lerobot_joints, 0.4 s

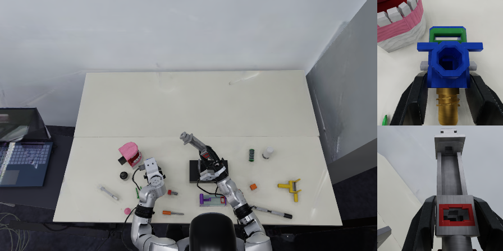R joints -24 -10 22 7 -35 -14 -9, 369 -1 177, 78 53 32, 12 -64 76, 34. L joints -23 34 -3 -10 -75 55 61, 338 218 34, 67 21 -71, 32 -95 1, 36. Camera -9 57 1138, 45 0 -89, -2 -100 -1
{"right_j1.pos": -23.7, "right_j2.pos": -10.2, "right_j3.pos": 22.3, "right_j4.pos": 6.7, "right_j5.pos": -35.0, "right_j6.pos": -14.3, "right_j7.pos": -9.3, "right_grip.pos": 42, "left_j1.pos": -23.4, "left_j2.pos": 34.1, "left_j3.pos": -3.3, "left_j4.pos": -10.1, "left_j5.pos": -75.0, "left_j6.pos": 55.3, "left_j7.pos": 60.7, "left_grip.pos": 44}

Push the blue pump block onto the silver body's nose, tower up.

{"right_j1.pos": -18.6, "right_j2.pos": -25.4, "right_j3.pos": 13.4, "right_j4.pos": -5.4, "right_j5.pos": -11.1, "right_j6.pos": -8.7, "right_j7.pos": 19.7, "right_grip.pos": 0, "left_j1.pos": -23.4, "left_j2.pos": 34.1, "left_j3.pos": -3.3, "left_j4.pos": -10.1, "left_j5.pos": -75.0, "left_j6.pos": 55.3, "left_j7.pos": 60.7, "left_grip.pos": 0}
